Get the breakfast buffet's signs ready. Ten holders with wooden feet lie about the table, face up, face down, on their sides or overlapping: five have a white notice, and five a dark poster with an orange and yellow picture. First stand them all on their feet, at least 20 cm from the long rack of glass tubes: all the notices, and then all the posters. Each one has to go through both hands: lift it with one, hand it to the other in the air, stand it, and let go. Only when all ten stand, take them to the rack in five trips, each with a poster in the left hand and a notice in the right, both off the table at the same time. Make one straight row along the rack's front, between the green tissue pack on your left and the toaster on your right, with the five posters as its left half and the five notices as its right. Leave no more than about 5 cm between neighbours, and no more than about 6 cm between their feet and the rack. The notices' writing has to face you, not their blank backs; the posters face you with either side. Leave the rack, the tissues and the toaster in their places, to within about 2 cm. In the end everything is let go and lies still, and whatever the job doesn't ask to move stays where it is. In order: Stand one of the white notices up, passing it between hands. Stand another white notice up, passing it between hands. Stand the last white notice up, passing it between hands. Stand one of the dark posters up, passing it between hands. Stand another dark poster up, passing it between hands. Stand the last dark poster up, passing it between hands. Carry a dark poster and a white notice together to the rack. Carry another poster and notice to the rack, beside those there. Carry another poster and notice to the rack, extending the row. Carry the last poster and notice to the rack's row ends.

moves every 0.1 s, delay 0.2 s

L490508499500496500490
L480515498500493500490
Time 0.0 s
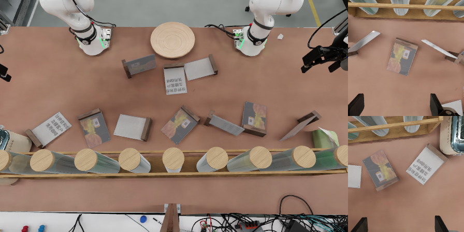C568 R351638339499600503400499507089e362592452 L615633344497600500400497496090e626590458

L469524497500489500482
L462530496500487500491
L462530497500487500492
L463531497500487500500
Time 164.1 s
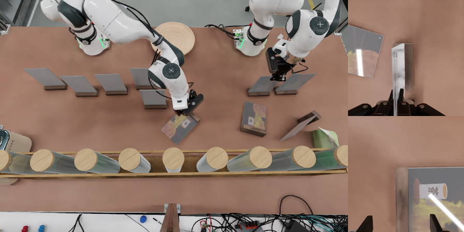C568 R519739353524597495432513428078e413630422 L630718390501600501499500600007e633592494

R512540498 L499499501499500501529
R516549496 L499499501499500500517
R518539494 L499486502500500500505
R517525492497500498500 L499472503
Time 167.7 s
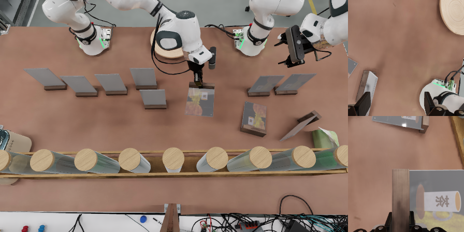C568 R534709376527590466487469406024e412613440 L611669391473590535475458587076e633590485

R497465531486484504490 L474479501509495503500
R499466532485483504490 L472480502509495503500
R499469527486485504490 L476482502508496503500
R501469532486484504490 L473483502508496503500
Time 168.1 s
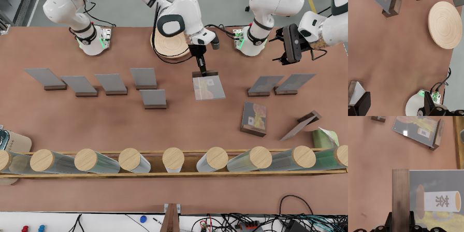C568 R538703387531586460505456410024e410609447 L602663391466585541472450582076e633589480

R502469534485483504490 L471483502508496503500
R500470529487485503490 L474485502508496503500
R501471532486485503490 L472485502508496503500
R501471533485484503490 L471485502508496503500
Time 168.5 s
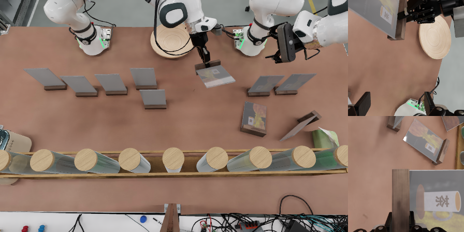C568 R541699398536582455520447418024e410607451 L592659392461581545470443577076e632589477

R500472528486486503490 L475487501507496502500
R500474528487487503490 L478489501506497502500
R499474524488489502490 L482490501506497502500
R499475519489490502490 L486491502505498502500
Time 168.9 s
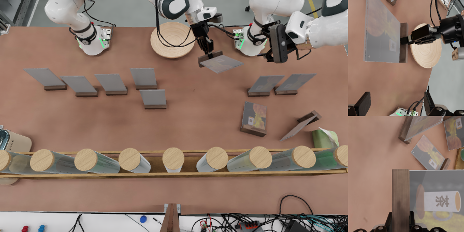C568 R545697409541578453534439429024e409605455 L583656392457577548469438572076e631589474

R498476516490491501490 L489491502505498501500
R496476509492494501490 L493492502504499501500
R495477506493495501490 L494492501503499501500
R494477504493495501490 L494493501503499501500
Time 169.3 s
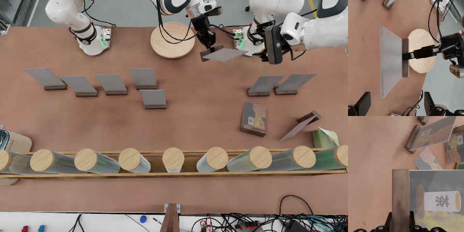C568 R547696417544575451542435437024e410605457 L578655392454574550469434569076e630589472

R494476504493495501490 L494493501503499501500
R495476505493495500490 L494493501503499500500
R495476505493496500490 L494493501503499500500
R495477506493496500490 L494493501503499500500
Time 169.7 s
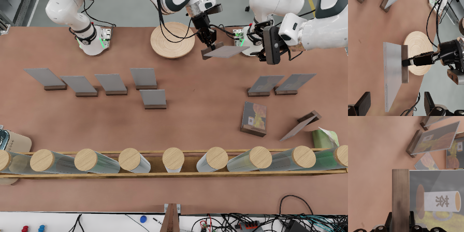C568 R548696420546574451545433441024e410605458 L575654392453573550469433567076e630589472

R494477503494497500490 L496494501
R493477500495498500490 L499495501
R492477497495499500490 L501495501
R492477496496500500490 L502495501
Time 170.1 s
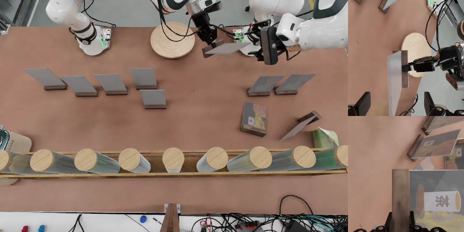C568 R549696422548573451548432445024e410605459 L573654392453572551468432566076e630589471

R491477496496500500490 L502495501
R491477496496500500490 L502495500
R491479496496500500490 L502496500
R492485496497501500490 L502498499
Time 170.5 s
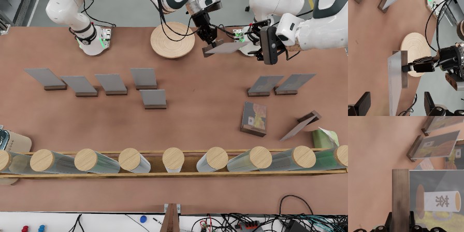C568 R549695422548572451548431446024e409604459 L573653393453572552468432566076e630589471

R494493497
R497500499
R500504500
R503505500
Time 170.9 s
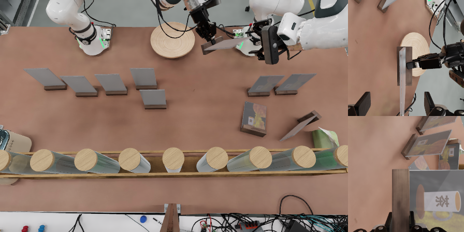C568 R547689422549571448548429448024e406602460 L573653392453571552468431565076e630589471

R504503499
R505502499
R505502499
R505502499
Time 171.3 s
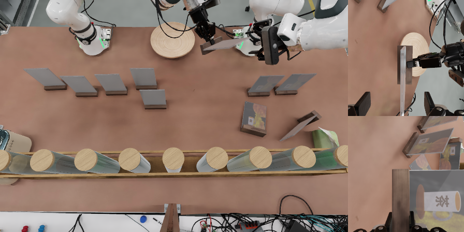C568 R546690422548571448548429448024e406601461 L573653392453571552468431565076e630589470

R505502500
R505502500
R505501500
R505501500
R504500500
R503500500
hold
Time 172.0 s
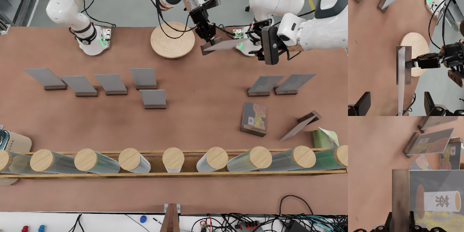C568 R547690421548571448548430448024e406602460 L573653392453571552468431565076e630589470

hold
hold
hold
hold
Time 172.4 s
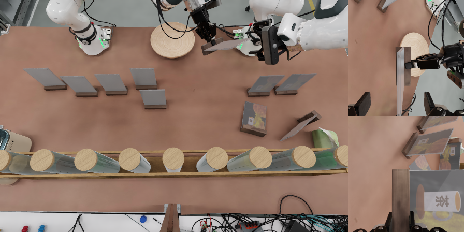C568 R548690421548571448548429448024e407602460 L573653392453571552468431565076e630589470

L495511510500500501492
L490522518500500501492
L490522518500500501493
L487529524499500501492
L485532529498499500492
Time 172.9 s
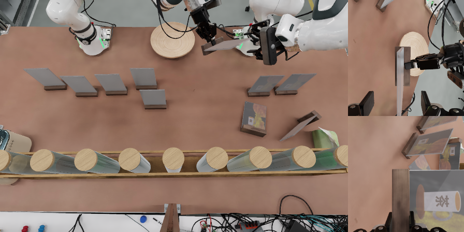C568 R548690421548571448548429448024e407602460 L572655394453570553468430564068e630589471

L489526525497499500493
L493518519497499500460
L498509512497499501460
L500504506497499501460
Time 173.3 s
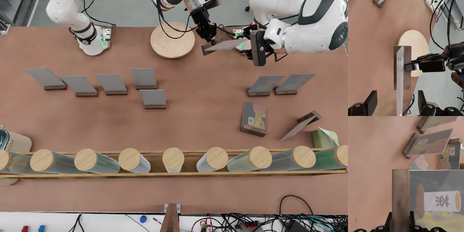C568 R548690421548571448548429448024e407602460 L568662399453570554469429563059e630589473

L500503504497499501460
L500504503497499501472
L500504504498499501484
L500503504498499500493
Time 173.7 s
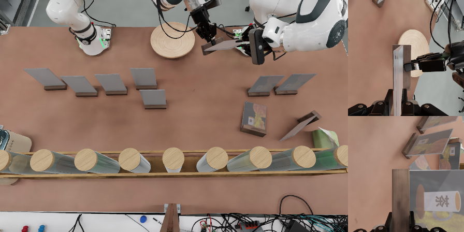C568 R548690421548571448548429448024e407602460 L568663401453570554469430564012e630589475

L500502503499499500493
R499498498 L500502501499500500493
R499498497
R499498497
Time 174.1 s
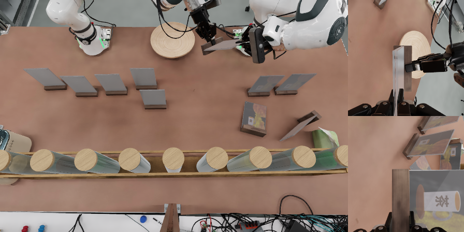C568 R548691422548571448548430448024e407602460 L568664401452571552468431565007e631589478

R499498497
R499498497
R499497497500500500524
R499497497500500500524
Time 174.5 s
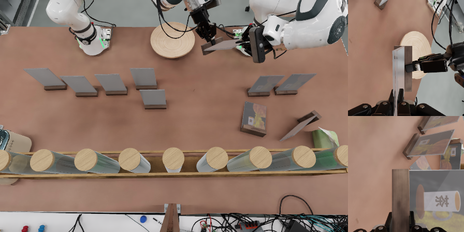C568 R547691422548571448548430448024e407602460 L568664401452571551468431566007e631589478

R496492501500500500525 L509505499498503498493
R492487506500500500518 L518508496495505496493
R488481513500499501514 L530517492490507494493
R485475516500499501510 L540526490486510490493
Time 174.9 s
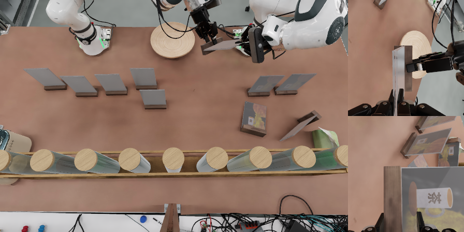C568 R548689421548570448547429448047e406602460 L568665402452571551470432566007e631589478

R484479515500499502509 L534523492488508491493
R480475512501499503509 L529527495487508491493
R475478511502499505509 L526529496485509491493
R477488511502498506509 L522522496487508492493
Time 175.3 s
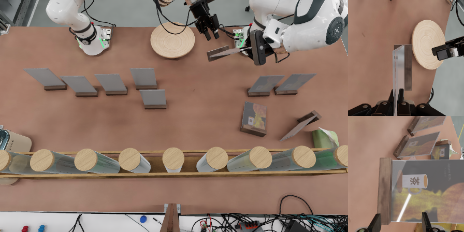C568 R547680421551568447544426449059e403600462 L576672399460578547472440575007e631589479

R476486504502497506508 L520523498485509491493
R475484499502497506507 L518525497484510490493
R478491500502497506507 L516518497486508492493
R476489494502497506500 L514520498485509492493
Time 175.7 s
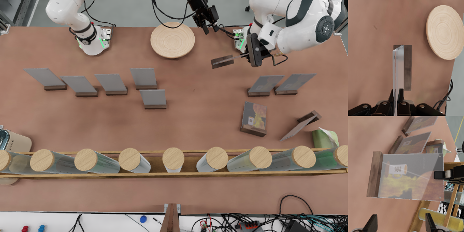C568 R544670421551567447544426449071e397597463 L580682398469586540475452584007e631590482

R475490491502497506500 L514522497484510491493
R478496495502496506500 L512516496486508492493
R476495490502496505500 L510518497485509491493
R474495486502496505500 L509519497484510491493
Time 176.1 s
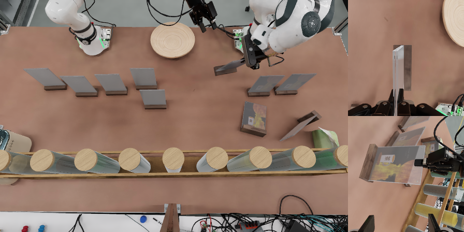C568 R539662415551568447545426449074e392594464 L582691398479593531480465591007e631590486

R478499491503496504500 L508513496486509492493
R476499486502495504500 L507516497485510492493
R474499483503495504500 L508518496484511492493
R478503488503495504500 L507513495485509493493
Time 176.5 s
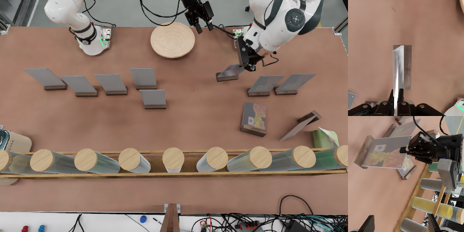C568 R534657407550568446546427449074e388593465 L583700398488597521485477596007e630591490

R477503486503495503500 L506516496487508494493
R478504487502495503500 L505515495488508495493
R479505488502495503500 L504514494489507495493
R484508495502495503500 L503507494491506496493
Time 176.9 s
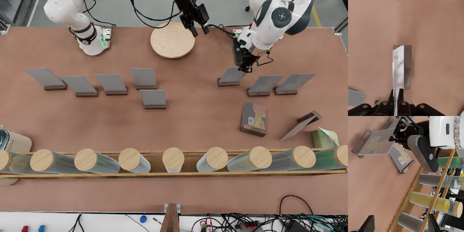C568 R528653399550569447547427450074e384592465 L585708398495599511492489599007e630591492

R486508498503495503500 L501504494493504497493
R488510501503495502500 L500501493495503498493
R489509501503496502500 L500500492495503498493
R490510501503496502500 L499500492496502498493
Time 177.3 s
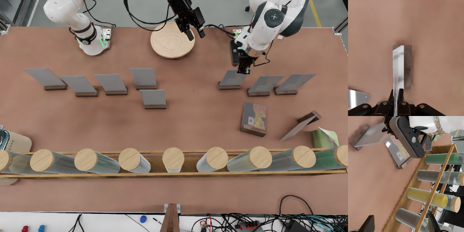C568 R524651393550569447547427450074e381591465 L586714399498600505496495600007e630592493

R490510502503496503500 L498500492496502498493
R492510503502496503500 L497500492497502498493
R492510504502495502500 L497500491497502498493
R493510504502495502500 L498502492497502498493
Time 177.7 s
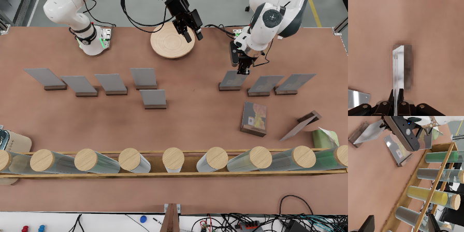C568 R521651390550569447547427450074e380591465 L586717399498600503497497600007e630592493

R493510505503496502500 L498503492497502498493
R494511507503496502500 L499503493
R496511510503496502500 L499502494
R497512511502496502500 L499502494
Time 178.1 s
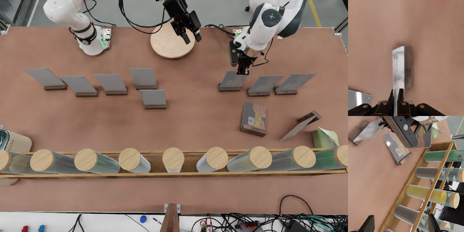C568 R520650387550569448548427451074e380591465 L586717398499600501498499600007e629592493

R498512512502496502500 L499502494
R498512512502496502500 L499502494
R498510511502496502500 L499502496
R499507509501497502500 L499502497
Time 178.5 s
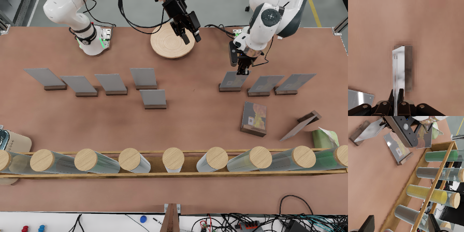C568 R519651388551569448548428450074e379591465 L586717398499600500499500600007e629592493

R500503506 L499502498
R501500504 L499502499
R501499502 L499502499
L499502499
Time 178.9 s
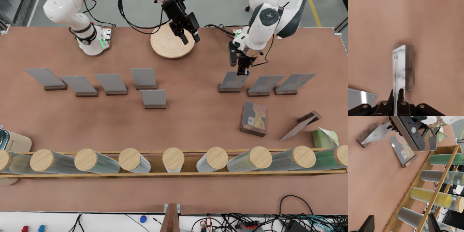C568 R519653390551571451551429451074e379591466 L586717397500600499500501600007e630592493

L499502499
L499502499
L499502499
L499502499
L499502499
L499502499
L499502499
L499502499
L499502499502499500529
L499503499502499500529
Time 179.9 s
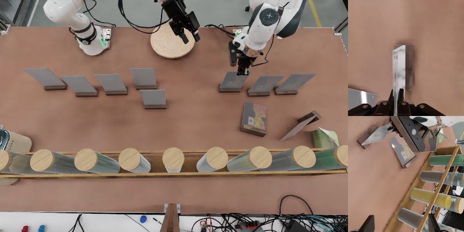C568 R519653390551571451551429451074e378591466 L586717397500600499500501600007e630591492

L499491499502499500529
L498478498501499501517
L500464490500499501522
L504453484499500501517
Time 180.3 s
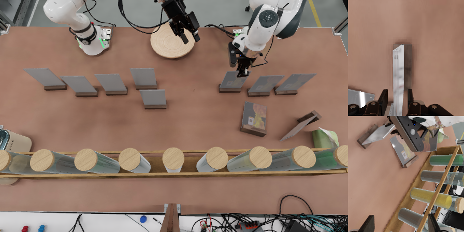C568 R519653390551571451551429451074e378591466 L586718397501600500500500600034e629591491

L511456473499502500537
L516463465498503501525
L517473467499504501521
L520485463499504500515
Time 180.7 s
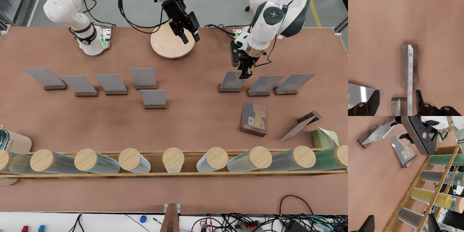C568 R519653390551571451551429451074e378591466 L587710392500600499500501600060e630591491

L521494460500505500505
L520498454500506500505
L515499461500505500500
L515501459500505500500
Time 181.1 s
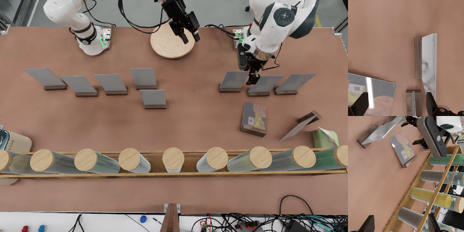C568 R519653390551571451551429451074e378591466 L592707382500600496503504600081e630590487

L515501456499505500500
L517501452499506500500
L515499461499505500500
L516501459499505500500
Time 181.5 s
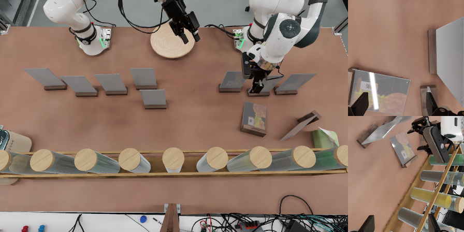C568 R519653390551571451551429451074e378591466 L596710372500600495507505600081e628589477

L516503458499505501500
L518505453498506501500
L516503462498505500500
L516507461498505500500
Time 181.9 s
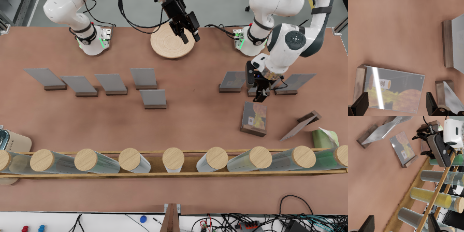C568 R519653390551571451551429451074e378591466 L600713362499600494511506599081e626589467

L516510460498505500500
L517513456498506500500
L515508464499505500500
L514513464499505500500
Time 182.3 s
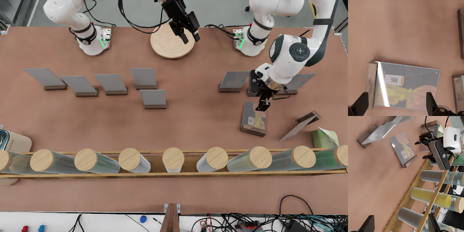C568 R519653390551571451551429451074e378591466 L604718352499600492515508599081e625590457

L513517464498506501500
L513519464497506501500
L512515469498505501500
L510515474499504502500
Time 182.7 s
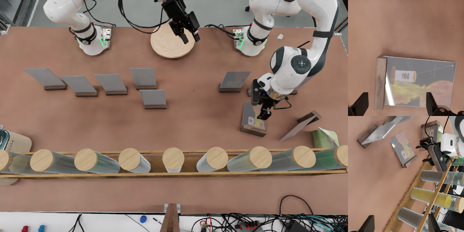C568 R519653390551571451551429451074e378591466 L608725343499600491520509598081e624593447

L507512477499503502500
L505509480498503502500
L503506482498502502500
L503504484499502503500
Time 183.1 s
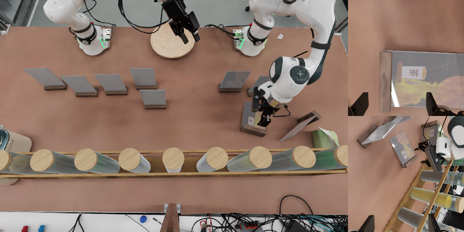C568 R519653390551571451551429451074e379591466 L611733338499599490524510597081e623596438

L503501485499502503500
L503499486499501503500
L502498486499501503500
L501497487499501503500
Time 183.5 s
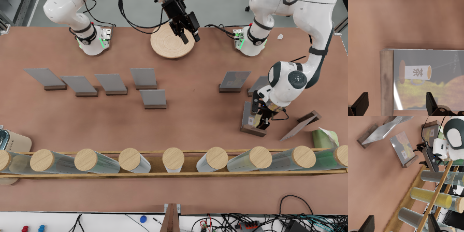C568 R519653390551571451551429451074e379591466 L611738336499599489526511596081e623598434

L501497487499501503500
L500495488499500503500
L500493490499500503500
L499491491499500503500
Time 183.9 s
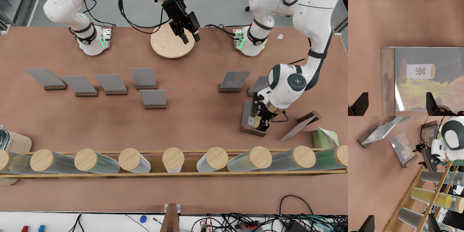C568 R519653390551571451551429451074e379591466 L612740334499599489528511595081e623600432

L499490491499500503500
L500489492499500503500
L500489492499500503500
L500490493
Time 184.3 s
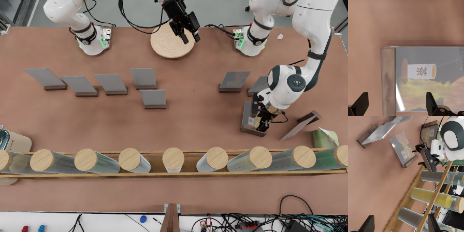C568 R519653390551571451551429451074e379591466 L612741334499599488528511595081e623600431

L499492497
L498495501
L498497504
L499498504
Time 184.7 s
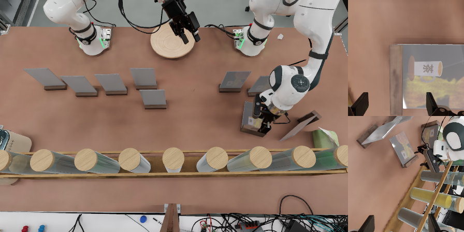C568 R519653390551571451551429451074e379591466 L612739331497599487527514595081e623600431

L500498504
L501497503
L501498502
L501499502
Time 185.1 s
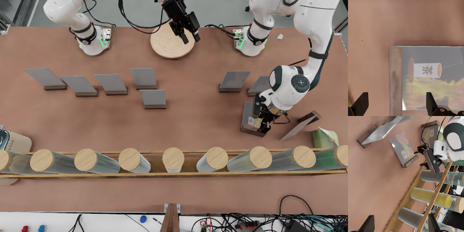C568 R519653390551571451551429451074e379591466 L612739331497599488527513595081e623600431

L500500502
hold
L500501502
hold
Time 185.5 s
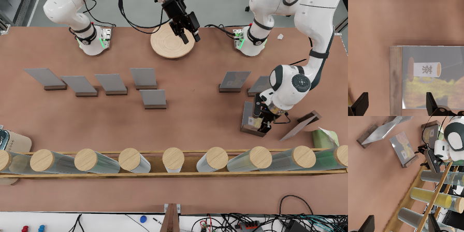C568 R519653390551571451551429451074e379591466 L612738332497599488527513595081e623600432

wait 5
L498513493
L497527487
L497528487
L497540485
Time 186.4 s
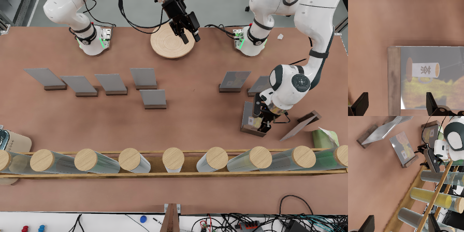C568 R519653390551571451551429451074e379591466 L612738332497599488527512595081e623600431

L497547483
L497539483
L498529484
L499517485500500500460
